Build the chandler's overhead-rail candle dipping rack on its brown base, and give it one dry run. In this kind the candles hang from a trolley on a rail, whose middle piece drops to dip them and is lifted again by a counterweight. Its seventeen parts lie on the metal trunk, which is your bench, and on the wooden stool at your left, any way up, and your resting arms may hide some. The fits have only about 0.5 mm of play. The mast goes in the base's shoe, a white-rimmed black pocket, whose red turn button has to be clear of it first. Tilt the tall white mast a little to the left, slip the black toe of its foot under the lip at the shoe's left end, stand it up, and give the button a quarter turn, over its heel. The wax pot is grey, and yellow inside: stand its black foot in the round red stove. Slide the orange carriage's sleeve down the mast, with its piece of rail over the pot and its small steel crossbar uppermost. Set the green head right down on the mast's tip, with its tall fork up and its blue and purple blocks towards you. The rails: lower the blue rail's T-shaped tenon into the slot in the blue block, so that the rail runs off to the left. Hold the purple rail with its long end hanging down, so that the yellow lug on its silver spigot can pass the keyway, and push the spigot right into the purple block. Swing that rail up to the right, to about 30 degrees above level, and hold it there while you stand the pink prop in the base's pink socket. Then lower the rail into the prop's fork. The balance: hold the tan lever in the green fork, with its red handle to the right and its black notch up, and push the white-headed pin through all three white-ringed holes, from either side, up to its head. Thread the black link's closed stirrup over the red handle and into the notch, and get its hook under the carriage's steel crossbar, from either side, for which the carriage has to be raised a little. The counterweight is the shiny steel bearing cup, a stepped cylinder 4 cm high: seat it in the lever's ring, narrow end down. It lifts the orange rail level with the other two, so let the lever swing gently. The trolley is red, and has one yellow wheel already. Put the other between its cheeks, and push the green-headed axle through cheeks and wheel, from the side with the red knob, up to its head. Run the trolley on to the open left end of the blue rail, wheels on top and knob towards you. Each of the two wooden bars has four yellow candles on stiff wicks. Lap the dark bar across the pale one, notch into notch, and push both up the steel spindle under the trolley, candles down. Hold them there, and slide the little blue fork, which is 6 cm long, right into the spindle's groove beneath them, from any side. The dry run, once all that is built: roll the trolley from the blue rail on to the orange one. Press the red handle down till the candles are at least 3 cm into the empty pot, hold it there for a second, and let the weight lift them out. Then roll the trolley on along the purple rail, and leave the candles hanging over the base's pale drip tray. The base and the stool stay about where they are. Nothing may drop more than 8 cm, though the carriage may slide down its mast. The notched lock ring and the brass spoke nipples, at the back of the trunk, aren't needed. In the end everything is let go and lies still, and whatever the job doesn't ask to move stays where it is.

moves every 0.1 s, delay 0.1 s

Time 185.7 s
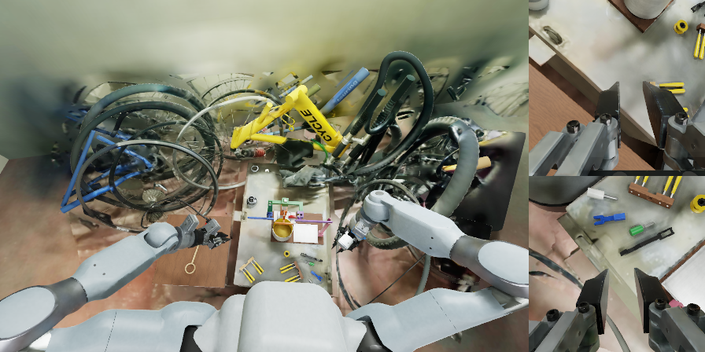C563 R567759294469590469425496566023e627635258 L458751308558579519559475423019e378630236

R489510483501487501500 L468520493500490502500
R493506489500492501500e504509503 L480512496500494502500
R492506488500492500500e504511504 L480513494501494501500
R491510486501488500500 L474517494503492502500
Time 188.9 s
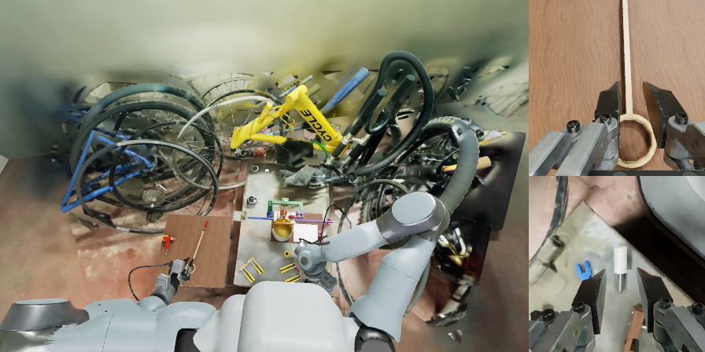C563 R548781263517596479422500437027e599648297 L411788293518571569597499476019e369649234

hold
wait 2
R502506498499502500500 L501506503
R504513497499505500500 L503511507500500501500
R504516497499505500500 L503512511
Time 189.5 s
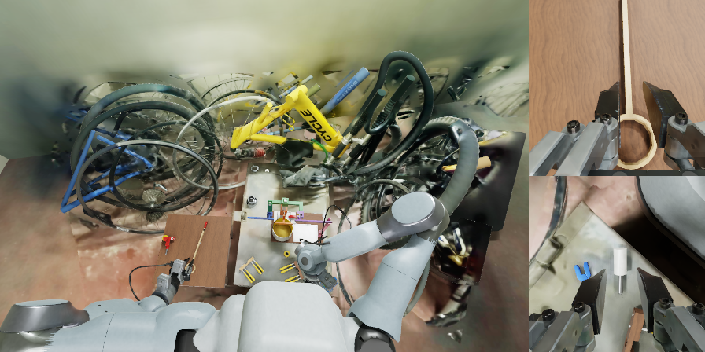C563 R548783263517596478421500438027e599650298 L412790294518571568597499476019e368651233

R504514497 L502509512501499501500
R503511497500502499500 L500507510
R502509497 L501506508
R502508497 L500505507
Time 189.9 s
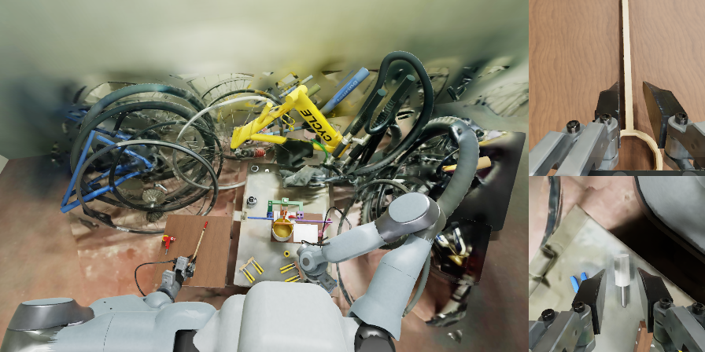C563 R550788262516596478419500441027e600654299 L413794297517571569597500476019e367657234

R502508498 L500505507
R502508498 L500505506
R501508499 L500505506
R501506499 L500504506
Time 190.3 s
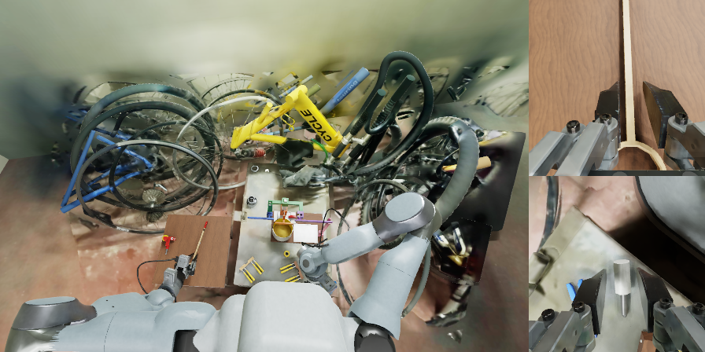C563 R550791261516596478419500441027e599657300 L413796299517571569597500476019e366660234

R501503499 L500501504
L499500502
R500501500500500500472 L499500501500500500481
R500501500500500500472 L499500501500500500481
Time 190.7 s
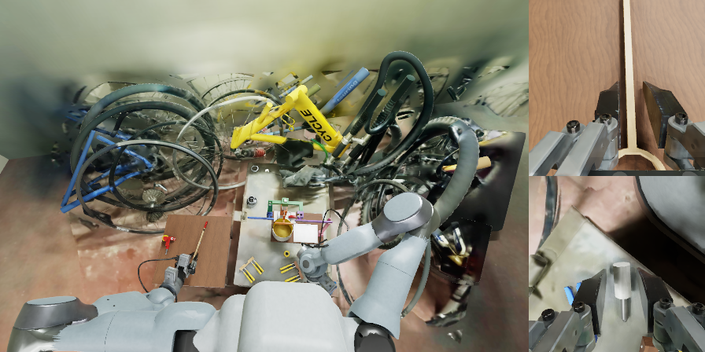C563 R550792261516596478419500441022e599658300 L413797300517571569597500476015e366661234

R500500500500500500483 L499499501500500500490
R500500500500500500488
R500500500500500500488
R500500501500500500488
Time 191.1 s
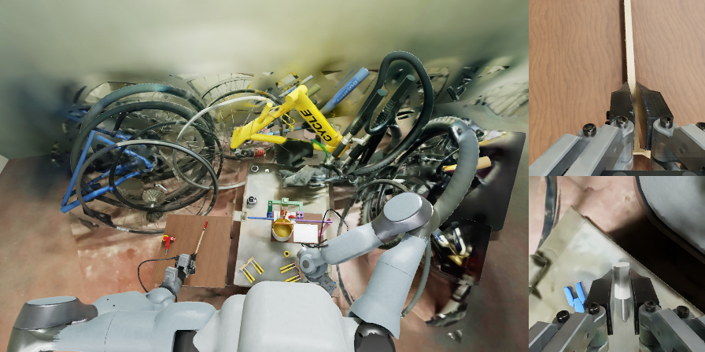C563 R550792261516596478419500441013e600657300 L413797301517571569597500476006e366659234

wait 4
R499485502500501500490 L502484501500501500496
R498469504500503501490 L504468502500503500496
R487460515501508503490 L512457509500509499496
R479458523501513504490 L519455514499514499496
R473459532502515507490 L521451520499517500496
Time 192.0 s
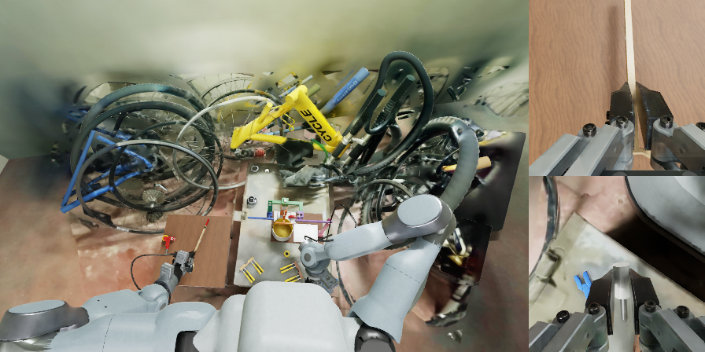C563 R548780263513596474414498449013e603648294 L416784302524572565594499467006e370647231

R471460537503516508490 L523449521500518500496
R469461538503515510490 L523448523500518501496
R468462539503514511490 L523449522500519501496
R470464539503513511490 L524447524501518502496e517475491
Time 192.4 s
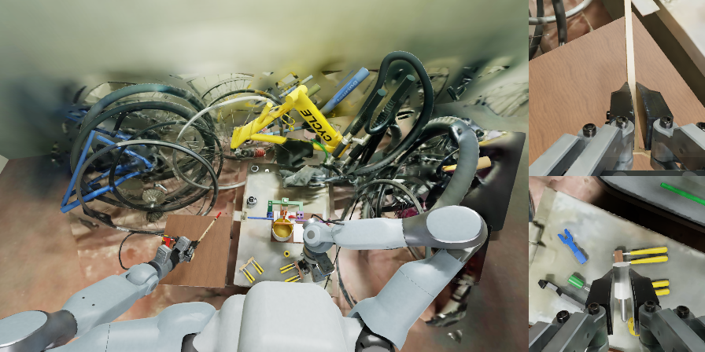C563 R535764275495597475406487469013e610637284 L425765309540574555583497444006e378632224

R470465538503511512490 L522449525501516504496e515480493
R476472531503509510490 L521458520501513504496
R481479525503507508490 L519465517501510504496
R483481520502506507490 L517469514501509504496
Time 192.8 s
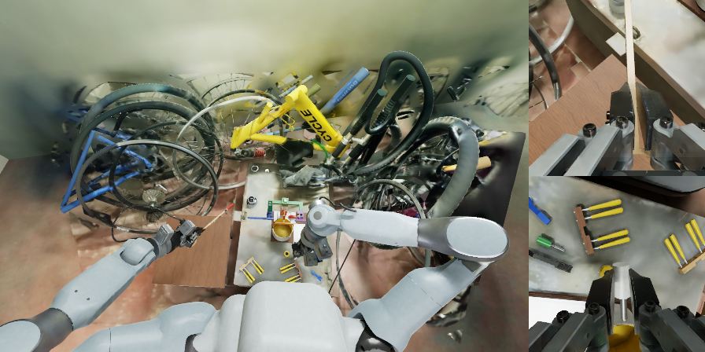C563 R524752288477595480405474482013e614635277 L434746317547576545569500428006e383625221

R488486514502504505490 L512478511501506502496
R489487514502504505490 L513479510501505502496
R486485516501505507490 L518476510501506503496
R485482520502505508490 L521472512501508503496
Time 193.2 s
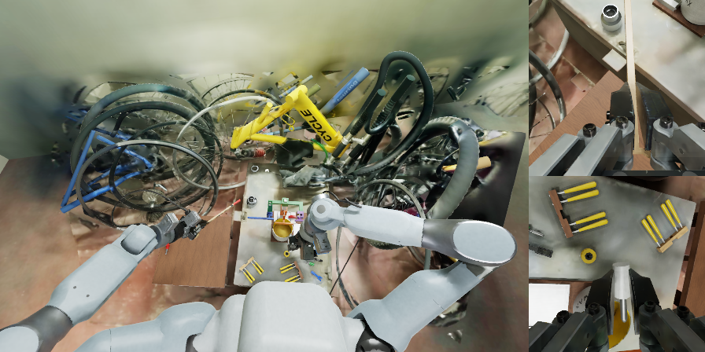C563 R519746294468593483407466488013e616635275 L440736321548577541562503422006e384623220

R490488513502503505490 L514482508501506502496
R491489511501503505490 L515482509502506501496
R488487512501504506490 L520479507501507501496
R487485515501504507490 L524474510502508501496
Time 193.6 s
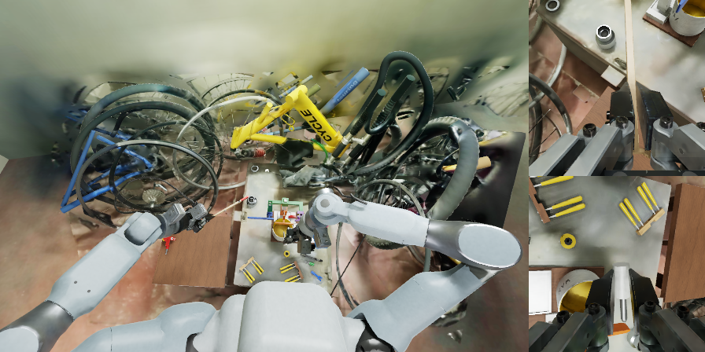C563 R514740300460591487409458492013e618636273 L448727324550578537554506416006e384622222

R491490510501502505490e506508499 L517482507501506501496
R492490510500502505490e507510499 L519483507501507500496
R490488511500503506490 L524481507501510500496e495505515
R489486514501504507490 L527477509502511500496e495505519
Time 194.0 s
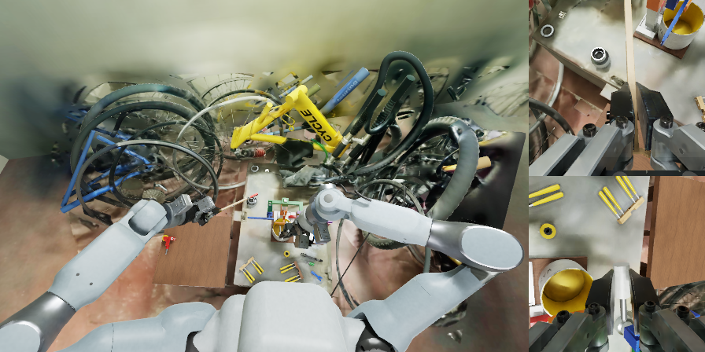C563 R510736304452587489413451495013e620638273 L456719327553578533544508411006e384622226

R493491508501502504490 L517485507502507500496
R494492508500502504490 L518488506502508501496
R491489510500503506490 L526486506501512501496
R491488511500503507490 L528484507501512502496
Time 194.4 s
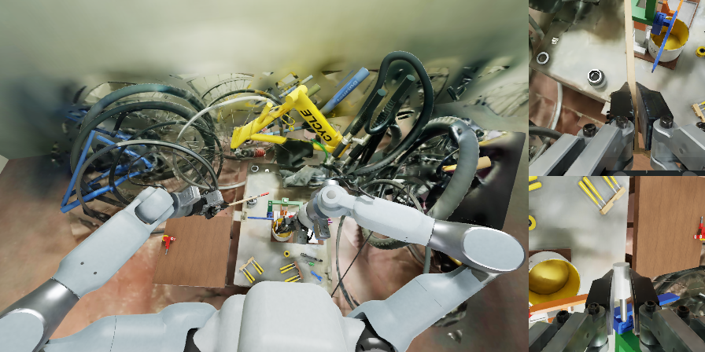C563 R506731309444583492417444498013e622640272 L467711330557578526529510405006e385621235

R491488511500503507490 L529489508500513505496
R491488512500503507490 L532492506498514507496
R493491509500502505490e505510500 L523495506498510505496
R495493507500502504490e505511500 L520500506498508506496e520489528
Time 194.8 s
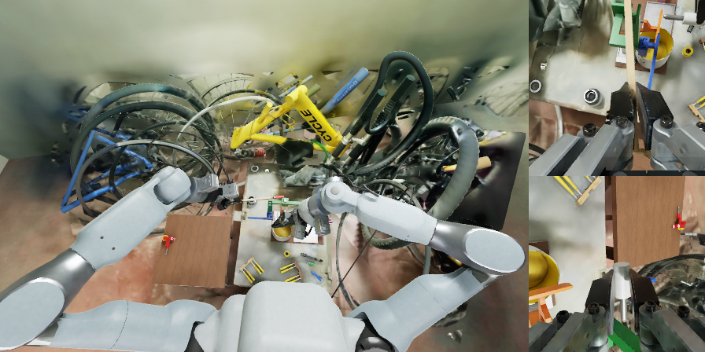C563 R503727312438578494422438501013e623642272 L477707331555582516513510401006e393615246

R494492507500502505490 L519504504497507508496e525488529
R494492507501502504490 L519503503497507508496
R497496505 L512502503498505504496
R497497503500501502490 L509503503498503504496
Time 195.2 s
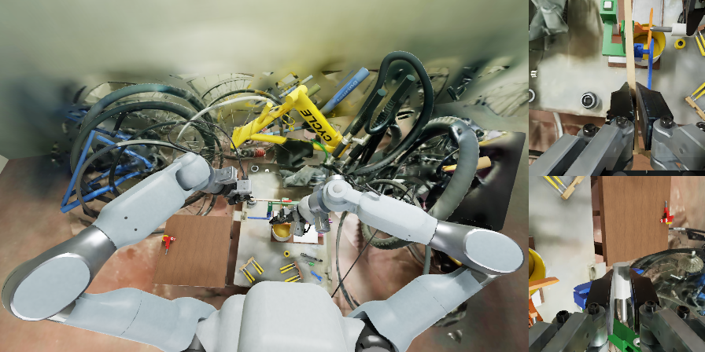C563 R501724315434575496425434502013e624644272 L484708332548588507502507400006e402609256

R497496504500501503490 L508504502498503505496
R498496504 L509503502498503504496
R498497504500501502490 L507503502498503504496
R498497503e503508500 L506504502498503504496
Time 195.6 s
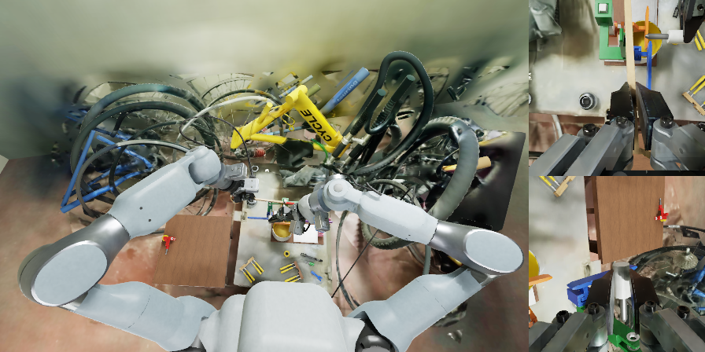C563 R500723316432573497427432503013e625645272 L488709333542591503497504400006e409607261

R498497503500501502490e504508500 L507503502499502503496
R497496503 L506504502499502503496
R499498503500501502490 L505503501499502503496
R499499502 L502502501
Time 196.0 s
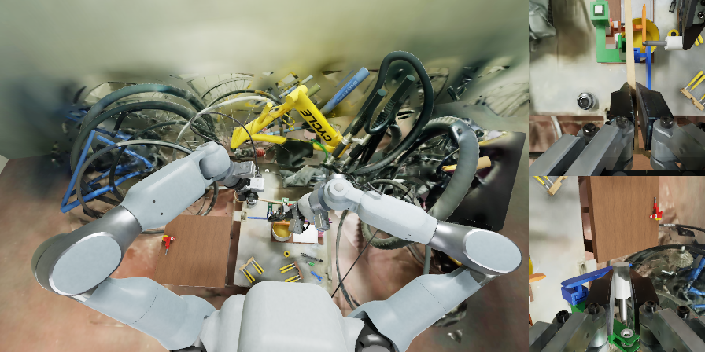C563 R499722317430571497429430503013e625647272 L490710333538592500494502400006e414605264

hold
hold
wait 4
L499500501499500499496
L499501501
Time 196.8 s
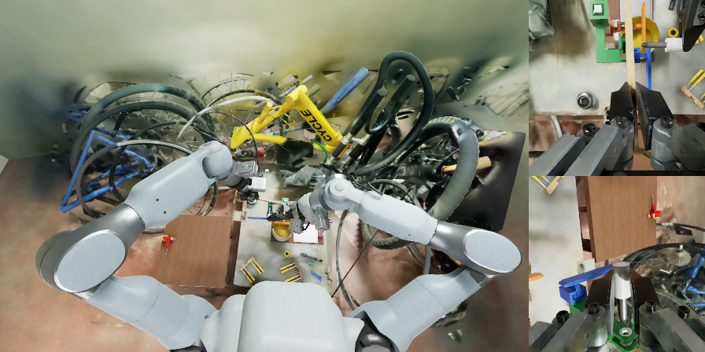C563 R499722317429571497429429504013e626647272 L491710333537593499493502400006e415605265

L499501502
L499502502499499499496
L499504502
L500506501
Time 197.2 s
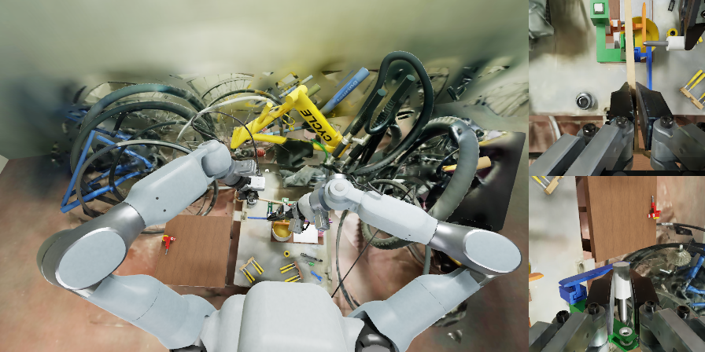C563 R499722317429571498429429504013e626647272 L490711334538593498493501400006e415606266

L500505501
L500506500
R501500500 L500507500
Re502506501 L500508499
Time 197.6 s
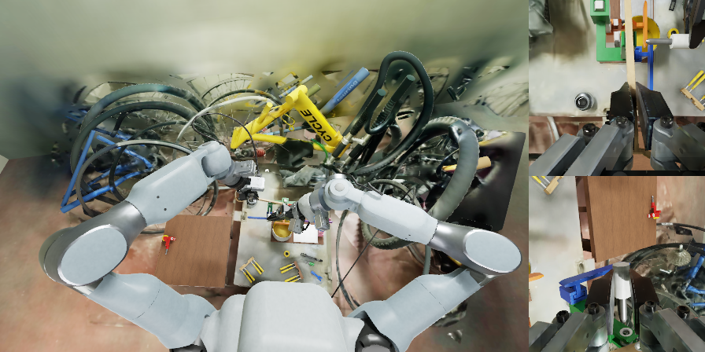C563 R499722317429571498429429504013e626648272 L490713334538592498494500400006e414607268

Re501506502 L500507501
R499500501 L500507502500501500496
L500505502
R499499502499501499490 L500503505499502501496
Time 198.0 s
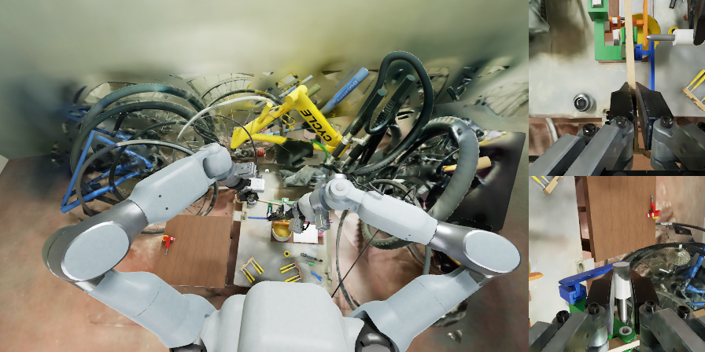C563 R499721318429570498430429504013e626649272 L490716334538592497493500400006e415607269

R499499503 L500502507498504501496
R499499503 L500501506
R499498504499501500490 L500500504
R499497505498502500490e499504503
